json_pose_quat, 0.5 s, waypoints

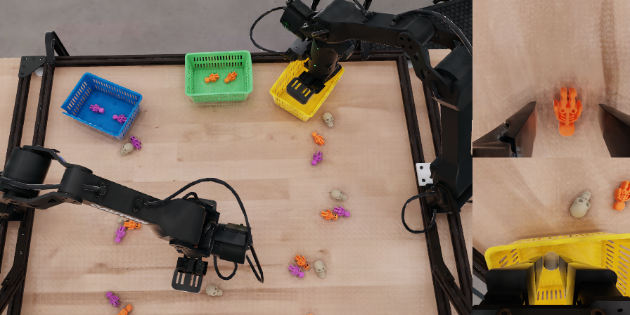R 277 -213 34, 0 -2 -100, -74 67 -1, 19. L -98 60 16, 0 0 -100, -98 19 0, 38. Camera -271 -28 1006, 36 0 -93, -2 -100 -1
{"right": {"position": [0.277, -0.213, 0.034], "rotation": [0.003, 0.405, -0.914, 0.008], "gripper": 0.019}, "left": {"position": [-0.098, 0.060, 0.016], "rotation": [0.002, 0.638, -0.770, -0.001], "gripper": 0.038}}

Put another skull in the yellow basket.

{"right": {"rotation": [0.004, 0.405, -0.914, 0.007], "gripper": 0.038}, "left": {"position": [-0.098, 0.060, 0.014], "rotation": [0.002, 0.637, -0.771, -0.002], "gripper": 0.000}}
